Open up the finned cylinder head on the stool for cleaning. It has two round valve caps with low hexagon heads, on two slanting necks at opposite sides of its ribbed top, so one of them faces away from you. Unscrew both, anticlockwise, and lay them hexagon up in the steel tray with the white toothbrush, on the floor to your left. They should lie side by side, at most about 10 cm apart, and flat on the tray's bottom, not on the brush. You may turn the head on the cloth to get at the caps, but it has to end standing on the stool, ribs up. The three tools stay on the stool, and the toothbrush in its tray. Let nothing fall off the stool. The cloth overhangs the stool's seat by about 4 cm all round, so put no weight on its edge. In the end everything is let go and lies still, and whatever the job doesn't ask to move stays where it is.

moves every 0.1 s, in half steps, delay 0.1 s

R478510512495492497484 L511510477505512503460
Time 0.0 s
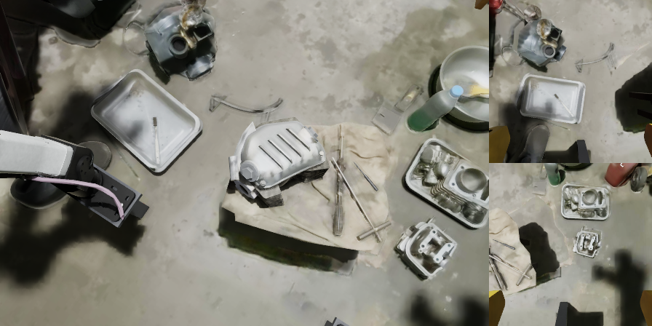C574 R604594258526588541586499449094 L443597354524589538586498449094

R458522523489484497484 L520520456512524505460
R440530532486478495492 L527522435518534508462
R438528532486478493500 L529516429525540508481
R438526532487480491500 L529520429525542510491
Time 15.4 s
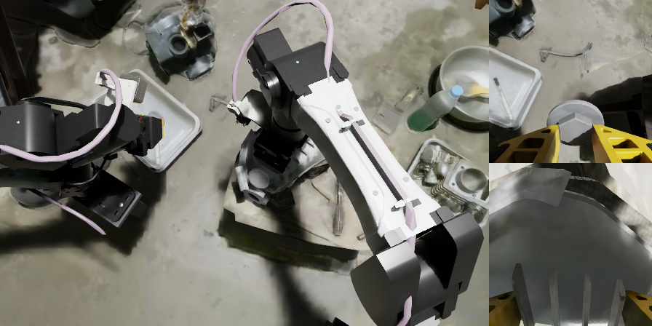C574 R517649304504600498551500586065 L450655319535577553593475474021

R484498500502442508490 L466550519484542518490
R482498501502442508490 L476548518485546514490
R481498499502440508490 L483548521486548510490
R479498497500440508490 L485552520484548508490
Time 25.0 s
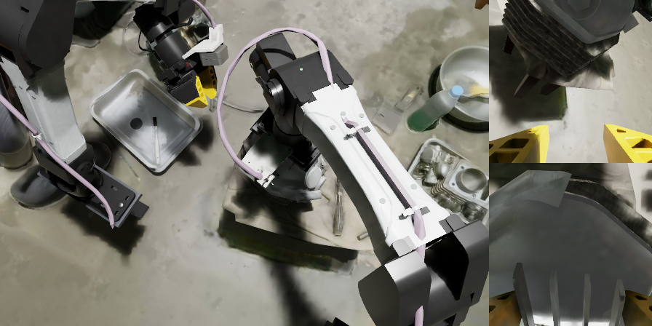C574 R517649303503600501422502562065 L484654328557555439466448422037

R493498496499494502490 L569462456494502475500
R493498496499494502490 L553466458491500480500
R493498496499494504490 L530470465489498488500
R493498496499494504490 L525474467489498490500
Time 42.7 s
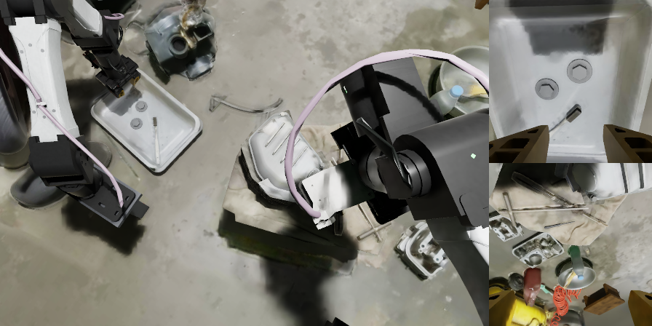C574 R543616285516596524453486587078 L409728375498600498564503577037

L509480510504500493500
L507490504
L507498496
L505502495
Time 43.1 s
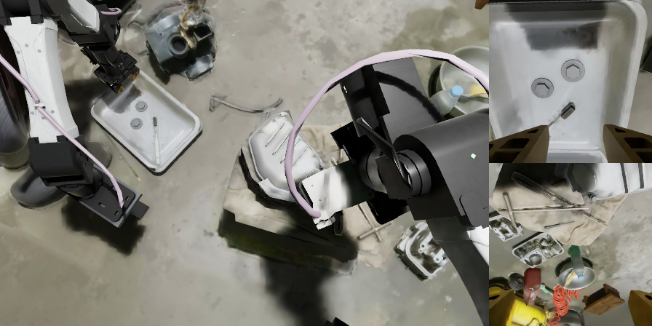C574 R543616285516596524453486587078 L409725377500600500563500577037

hold
hold
hold
hold
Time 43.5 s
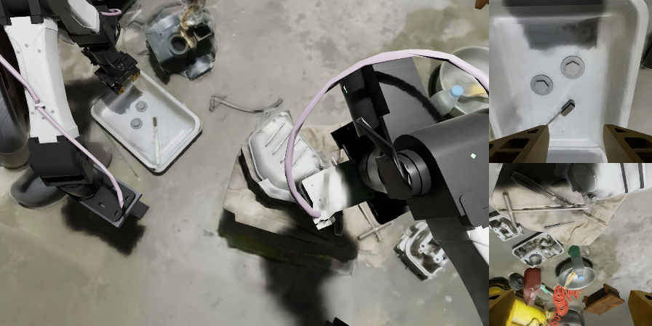C574 R543616285516596524453486587078 L410725376501600499563500577037

hold
hold
hold
hold
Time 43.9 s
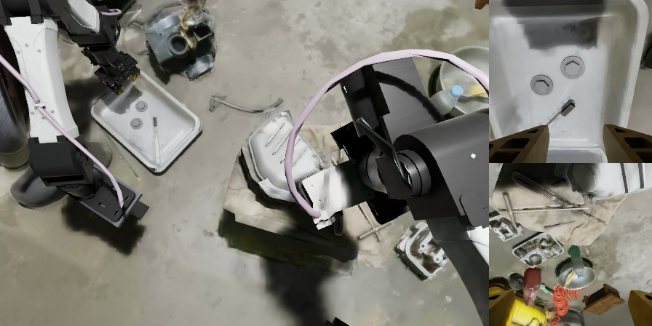C574 R543616285516596524453486587078 L410725376501600499563500577037

hold
hold
hold
hold
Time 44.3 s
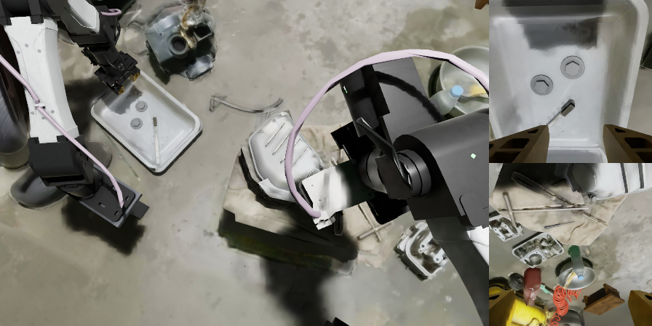C574 R543616285516596524453486587078 L410725376501600499563500577037

hold
hold
hold
hold
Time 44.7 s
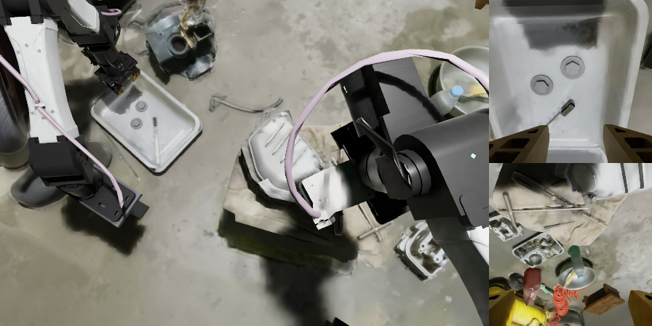C574 R543616285516596524453486587078 L410725376501600499563500577037

done
